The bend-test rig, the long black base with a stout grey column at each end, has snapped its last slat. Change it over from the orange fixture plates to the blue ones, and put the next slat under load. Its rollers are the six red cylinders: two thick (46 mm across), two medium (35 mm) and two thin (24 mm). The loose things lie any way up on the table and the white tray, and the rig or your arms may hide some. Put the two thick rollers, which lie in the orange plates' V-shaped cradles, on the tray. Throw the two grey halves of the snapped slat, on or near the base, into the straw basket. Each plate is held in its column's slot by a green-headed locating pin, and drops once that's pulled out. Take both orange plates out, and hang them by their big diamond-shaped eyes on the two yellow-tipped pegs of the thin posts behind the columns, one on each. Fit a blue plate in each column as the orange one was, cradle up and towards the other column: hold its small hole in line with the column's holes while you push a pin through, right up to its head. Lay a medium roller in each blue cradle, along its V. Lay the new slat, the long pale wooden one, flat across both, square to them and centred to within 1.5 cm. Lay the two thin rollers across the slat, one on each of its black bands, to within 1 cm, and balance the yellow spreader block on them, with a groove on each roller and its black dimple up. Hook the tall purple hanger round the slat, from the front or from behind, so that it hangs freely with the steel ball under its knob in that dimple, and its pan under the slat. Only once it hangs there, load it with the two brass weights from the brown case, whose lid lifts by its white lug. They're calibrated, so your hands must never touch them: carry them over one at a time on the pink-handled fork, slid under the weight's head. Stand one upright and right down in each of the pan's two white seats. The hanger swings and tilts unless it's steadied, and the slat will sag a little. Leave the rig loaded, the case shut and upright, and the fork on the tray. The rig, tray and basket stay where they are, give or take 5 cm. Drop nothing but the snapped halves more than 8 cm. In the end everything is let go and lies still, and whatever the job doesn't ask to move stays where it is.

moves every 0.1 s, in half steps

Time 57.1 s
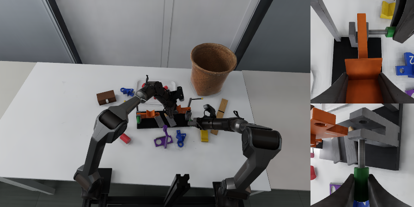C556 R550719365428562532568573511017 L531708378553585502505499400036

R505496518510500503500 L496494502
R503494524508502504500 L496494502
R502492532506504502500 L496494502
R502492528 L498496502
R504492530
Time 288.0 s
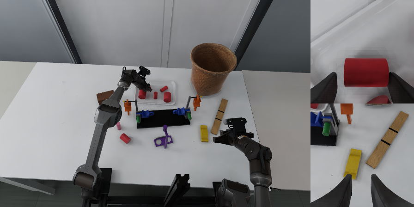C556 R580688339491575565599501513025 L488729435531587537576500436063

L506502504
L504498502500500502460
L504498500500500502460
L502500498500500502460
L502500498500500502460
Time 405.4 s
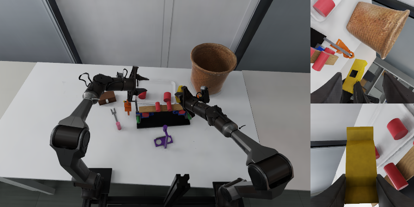C556 R529679382450548572531588463036 L493668392580545539519419555051

R432462534478496539490 L532494528489490479500
R428460534476496541490 L530494528489492481500
R430462532476494539490 L523496523491494484500
R435468528476494533490 L517498517493494488500
R453480517483496523490 L511502511496496492500
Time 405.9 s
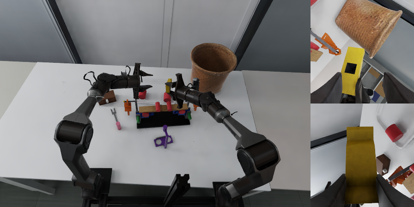C556 R517672390437544565508586450036 L498666396583538540507421560051

R461482512485496519490 L506504508496498496500
R464484510487496517490 L504506506
R467482512487498515490 L502506504
R470482508489498513490 L502508504
R474484505491498511490 L502508504
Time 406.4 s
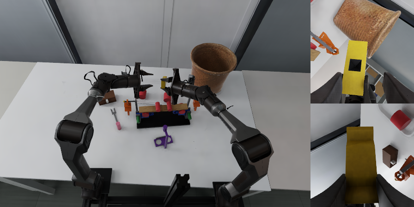C556 R511669393433543561499582442036 L499666397584537541505421561051

R478486503492498508490 L500508504
R480486503492498508490 L500508504
R484490499496496506490 L500508504
R486490499496496504490 L502508504
R484490501496498504490 L502508504
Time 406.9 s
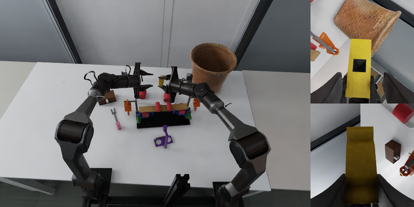C556 R509667395432542559496579439036 L499666397584537540505421561051

R484488501494498506490 L500506502
R488492499 L500504502
R490494497 L502504502
R492496496 L500504502
R494496496 L500504502
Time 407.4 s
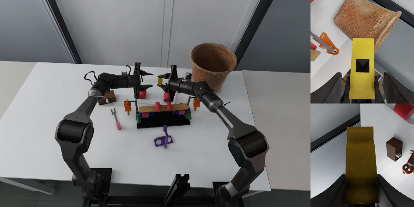C556 R508666395431542559494578437036 L499666397584537540505421562051

R494498496 L500504502
R494498494 L500506502
R494496496 L500506502
R494496496 L500504502
R494498496 L500504502
R494496496 L502504502
R494496494 L502504502
R494496494 L500504500
R494496496
R494496496 L502504500
R494496494
R494496494
R494496496
R494496496
R494496494
R494498494
R494498496
R494498496
R494498494
R494496494
R494496496
R494496496 L517508511502500500500
R494498494 L529514518504500500500
R494498494 L531512520
R494496496 L527506521506500498500
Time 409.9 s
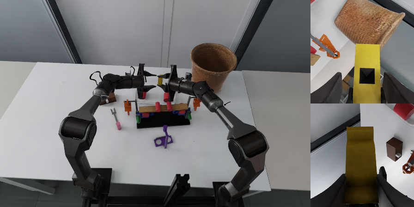C556 R508666395431542559494578437036 L503670399583538541506422562051

R494496494 L525500517506500498500
R494496494 L523498515
R494498494 L521498513
R494498494 L517496511
R494496496 L515496509
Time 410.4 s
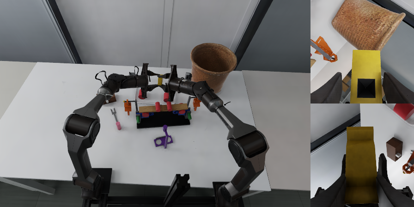C556 R508666395431542559494578437036 L507672402583537541505421561051

R496496496 L515496509
R494496494 L515496509
R494496494 L513496509
R494496496 L506494506
R494498496 L502492504
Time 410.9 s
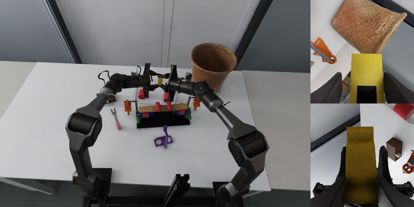C556 R508666395431542559495578437036 L509673403583537541505421561051

R496496496 L500490502504500500460
R494496494 L500490502504500500460
R496496496 L502492500502502500464
R496494496 L502494500502502500465
R496494496 L502492500502502500465
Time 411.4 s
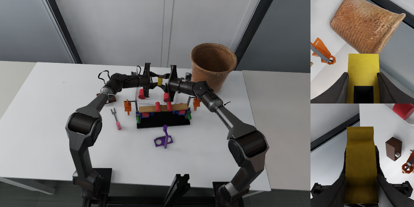C556 R508667395431543558495577437036 L509672403583537542505421561036

R496496496 L502492500502502500465
R496494496 L502492500
R496494496 L502492500
R496494496 L500492498
R494496496 L500494498
R494496494 L500494498
R494496494 L502494498
R494496494 L502494498
R494496494 L502494498
R494496494 L500494498
R494496494 L500494498
R496496496 L502494498
R498496496 L502496498
R498496498 L502496498
R498496498 L502496498
R498496496 L502496498
R498498496 L500496498
R496498496 L500496498
R498496496 L500496498
R498496498 L502496496
R498498498 L502496496
R498498496 L502496496
R498496496 L502496498
R498496496 L502496498
R498498496 L502496498
R498498498 L500496498
R498498496502498500522 L500496498
R498498496502498500522 L502496496
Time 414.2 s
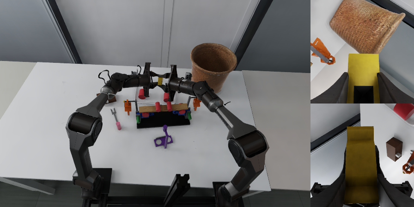C556 R507666395431542558495578438047 L510672403583537542505420560036

R498498496500500500519 L502496496
L502498496
hold
hold
hold
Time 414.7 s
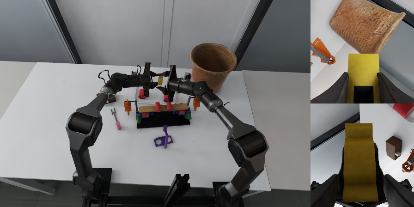C556 R507666395430542558495578437057 L510672403583537542505420560036

hold
hold
hold
hold
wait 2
R517492487 L500500496506506502490
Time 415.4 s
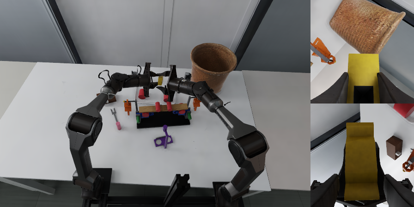C556 R507666394430542558495578437057 L510672403583537541506420560036

R535482472 L502502494514512505490
R556486459503496490500 L505508490523518511490
R565496450507490482500 L505512490527522513490
R552506459505490482500 L504512494521518511490
R548518459509486473500 L502516494523520513490
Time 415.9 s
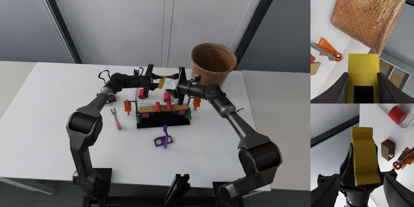C556 R517662387432545558502581441057 L512672400586536535518413545036

R550528459510484465500 L502518494527524515490
R558534455512480459500 L502518492533528518490
R561536453512480457500 L502520492535530518490
R561536451514480457500 L501520490535530518490
R561534451514480457500 L501520490535530520490
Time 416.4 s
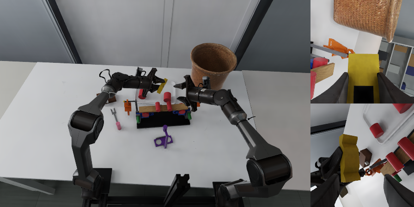C556 R529667378439556555530581451057 L513675397589538525534408520036

R561534453514480455500 L502520492535530520490
R561534453512480455500 L502518492535530520490
R561536453512480455500 L503520490535530518490
R563536452512480457500 L503520490535530518490
R563536452512480457500 L505520490535530518490
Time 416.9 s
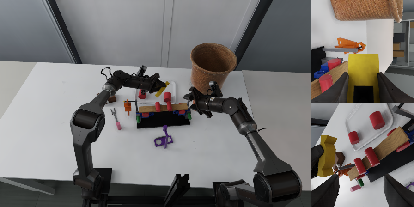C556 R542672368450567555559573465057 L514677394588544517546412489036

R563536452512480457500 L505520490535530520490
R563534452514480457500 L505522488535530520490
R563534452512480457500 L507522486535532520490
R563534452512480455500 L507522488535532520490
R563534452512480455500 L507522488535530520490
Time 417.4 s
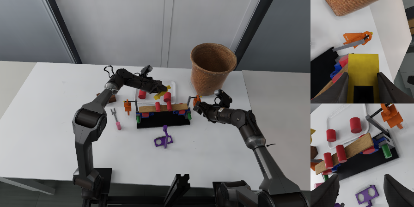C556 R554677358463574556581555481057 L515680391585552509550425457036

R565534452512480455500 L505522490535530518490
R566534454512480457500 L505522490535530518490
R564534454512480457500 L505522490535530518490
R562534455512480457500 L505522490535530520490
R560530457510482459500 L505522490535530520490
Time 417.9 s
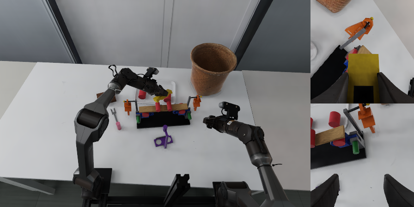C556 R567682348477576560595530498057 L516683387580560505545445430036

R558528461510482461500 L505522490535530520490
R539518474507488474500 L504518496525520513490
R531518476505490478500 L502516496525520513490
R529518476505490480500 L504514496525522515490
R525516483503492484500 L502512500521518513490
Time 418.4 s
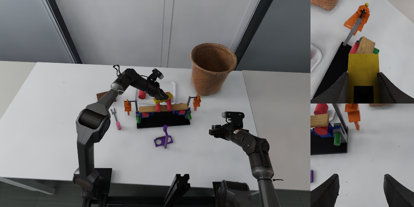C556 R575685343486576564599511508057 L517686385575566503536463414036

R523514485503492484500 L504512498525518513490
R519512485501494488500 L504514498525520513490
R515510487501496490500 L502514498523518513490
R511510489502496492500 L502514498525518513490
R509510489500496494500 L504512498529520512490
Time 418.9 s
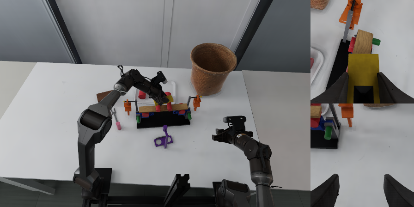C556 R580687340491575566599501512057 L518688382570572501524479405036

R506510492 L502506502523514509490
R502508496 L502506502521512509490
R498506496 L500508502521512511490
R498506496 L500510504523512511490
R496506496 L502508502523512509490
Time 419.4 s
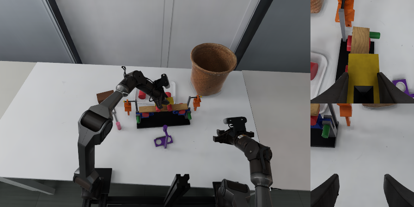C556 R580687340492575566599499513057 L518690381565576503512493401036

R496506498 L500506504518508507490
R496506498 L500506506514506505490
R496506498 L498504508510502503490
R496506498 L499504510506498504490
R496506498 L499502510
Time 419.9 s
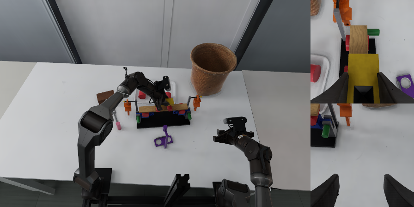C556 R580687340492575566599499513057 L519691380564577504507500400036

R496504498 L499500510
R498504498 L501500510
L501498510
L501498510
L499498510
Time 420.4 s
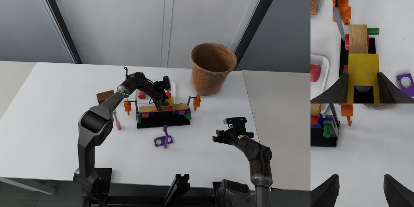C556 R580687339491575566599501513057 L519691380563577504507500400036

L499498510
L499498512
L499500512
L499500510
L499500510
L499500510
L499500512
L499500512
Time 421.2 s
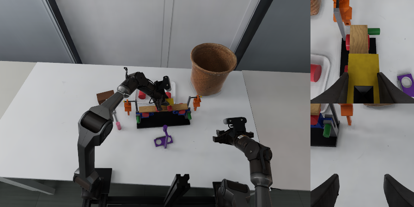C556 R580687339491575566599501513057 L519691380563577505507500400036

L498500508
L500500508
L500500508
L498500508
L500500506
L500500506
L498500508
L500500506
L500500506
L500512508
L500522508
L500526508
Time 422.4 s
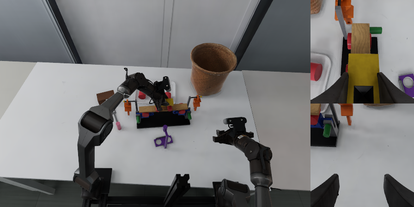C556 R580687339491575566599501513057 L518692380563578506508501400036

L500526508
L502524508
L504524508500498496490
L504522508
L502524508
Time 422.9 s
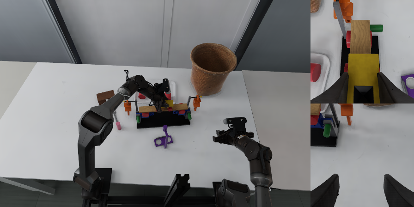C556 R580687339491575566599501513057 L519695380564577506507502400036

L502524508
L502520506
L502514506
L502510506500496500514
L502510506500496500514
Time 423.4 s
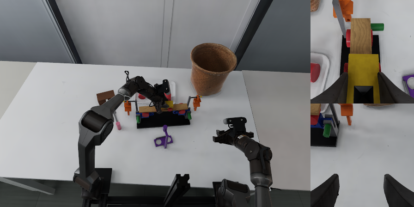C556 R580687339491575566599501513057 L519697381564577506508502400042

L500510506498496500512
L500510506
L500510504
L500508504
L500510504
L500510504
L500510504
L500510504
L500508504
L500508504
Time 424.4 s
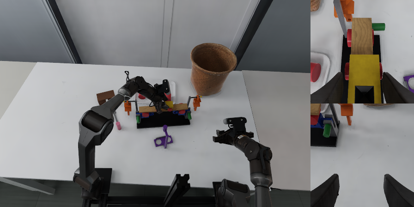C556 R580687339491575566599501513057 L519697381564577507508502400049

L502506502
L502504502
L502504502
L500504504
L500504504
L500504504
L502504504
L502504502
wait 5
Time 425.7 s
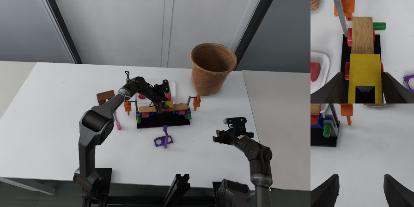C556 R580687339491575566599501513057 L519698381564577507509501400049

hold
hold
hold
R478498501500490500479 L484482497
R456498502500480500479 L468464494
R432494504500470500489 L445454485500492500500
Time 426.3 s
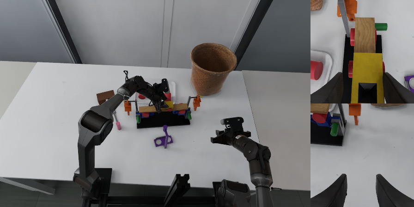C556 R575688339486575564598501520037 L517695382564576508511502401049

R422492506500466498500 L427450476500484500500
R434490510502472498500 L432462474500482502500
R435488516504472496500 L432474474500476502500
R429486518504470498500 L428482474500470502500
R435486518504472498500 L435488480502472502500
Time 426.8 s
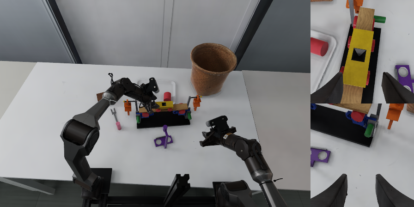C556 R560688339471576558590502543036 L504688376562576517526501403049

R431486518504470498500 L433488480502470502500
R423486518504468498500 L429488476502466504500
R431486516504472498500 L437490477502470504500
R427484516506470498500 L433492478504468504500
R421484516506466498500 L426494474504466502500
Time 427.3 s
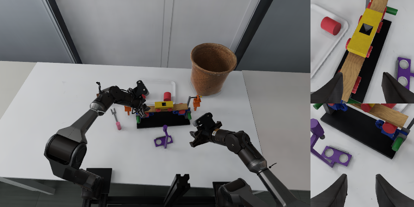C556 R545687339460577549579501561036 L491686371556576531547501412049

R429486518506470500500 L435494478502470502500
R427486516506468500500 L430496474502468502500
R421488514504468500500 L424496470504464504500
R433484514504472500500 L435498476504470504500
R437486513504476502500 L431500476504468504500
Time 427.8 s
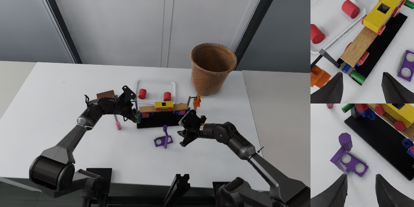C556 R531686341451578539563501577036 L478685365548576544566502425049

R439488513504476502500 L424500472502466502500
R449490511502480502500 L435502476502470502500
R451496513502482500500 L432502472502468502500
R453504513502484500500 L424504470504466502500
R460506510502488500500 L432504474504470502500
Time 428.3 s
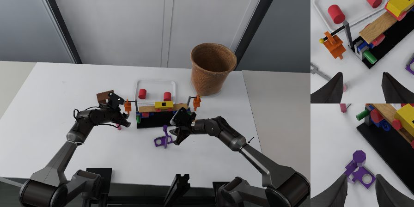C556 R522687342447579532553501585036 L465685359537576554581502442049

R469508512504492502500 L430506472502470502500
R473508518 L424506470502466502500
R479504517 L434506474502470502500
R485502513 L432512468500470502500
R488498509 L432514466500470502500
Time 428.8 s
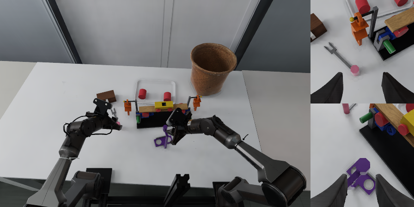C556 R519689343446578531551501586036 L452685354525574562592502461049

R490498509 L444512471498476502500
R492498508 L453512475498480502500
R492498508 L455512476498482502500
R492496506 L457512476498482500500
R492496506 L473510481498490500500
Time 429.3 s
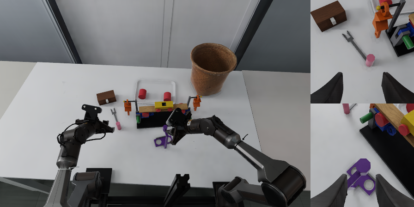C556 R519689343446578531551501586036 L442687350515574566597501477049

R492496508 L479510483498494500500
R494496508 L481508485498494502500
R494496508 L481508485498494502500
R492496506 L483508485498494502500
R492496506 L485508487
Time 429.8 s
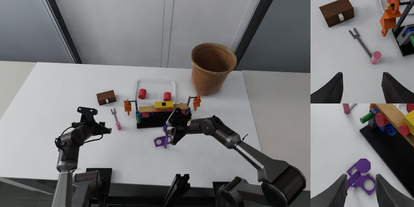C556 R519689343446578531551501586036 L439687348512574566598500482049

R492496506 L487508489496496500500
R492496508 L487508487498496500500
R494496508 L487508487498496500500
R494496508 L491508490
R492496506 L498506492
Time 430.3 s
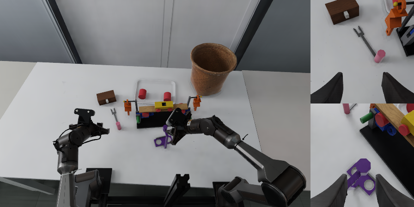C556 R519689343446578531551501586036 L436688347510574567599499486049

R492496506 L500504492
R492496506 L500506492
R492496508 L500506494
R492496508 L500506494
R494496508 L500504494
R494496508 L500504494
R492496506 L500504494
R492496506 L500504494
R492496506 L500504494
R494496508 L500504494
R494496508 L500504494
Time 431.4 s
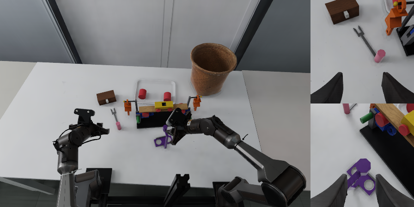C556 R519689343446578531551501586036 L436688347510574567599499486049

R492496508 L500504494
R492498506 L500504494
R492496506 L502504496
R492496508
R492496506
R494496508
R494496508
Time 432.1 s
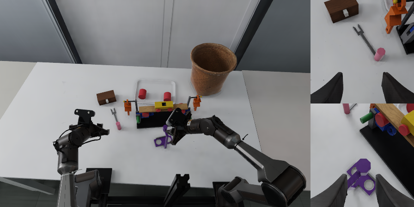C556 R519689343446578531551501586036 L436688347510574566599500485049

R492496506
R492496506
R492496506
R494496508
R494496508
R485506513
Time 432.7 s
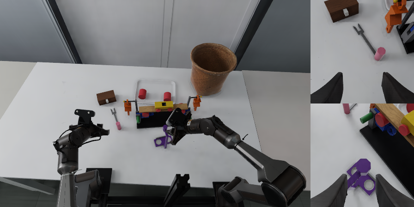C556 R519689343446578531551501586036 L436689347510575566599500485049

R477516517
R475516519
R477516517
R479512515
R481512515
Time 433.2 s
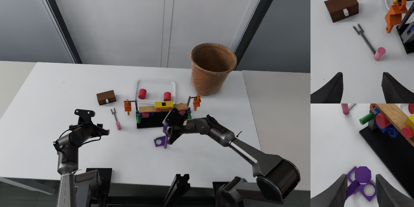C556 R515693345446578531551501586036 L436689347510575566599500485049

R483510515
R483510515
R483510513504500504500
R485506513
R488504509
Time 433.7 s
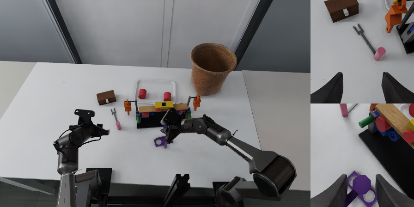C556 R513694347445577532551501586036 L436689347510575566599500485049

R492506504
R494506504500500500464
R496506504500500498464
R496504504502500498479
R496504502500500500481
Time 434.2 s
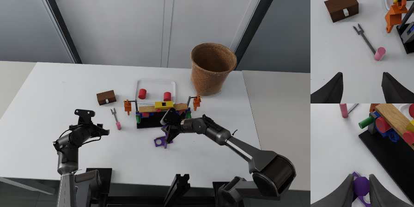C556 R513695347444577532551501586020 L436689347510575566599500485049

R496504504502500500481
R496504504502500498481
R496504502
R496504504
R496504504
R496504504
R496504504
R496504504
R496504502
R496504502
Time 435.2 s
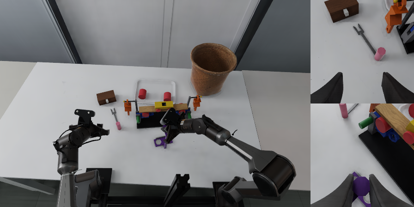C556 R513695347444577533551501586020 L436689347510575566599500485049

R496504504
R498504504
R498504502
R498504504
R498504504
R498504504
R498504504
R498504504
R498504502
hold
R500478502
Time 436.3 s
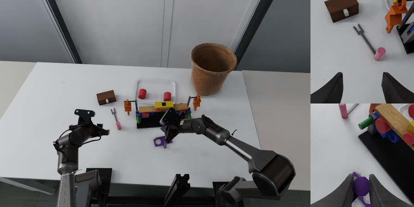C556 R512695347445577533551500586020 L436689347510575566599500485049

R500454502
R503438522500508500490
R506426542500520504490
R509436558502524506490
R511456559502524504490
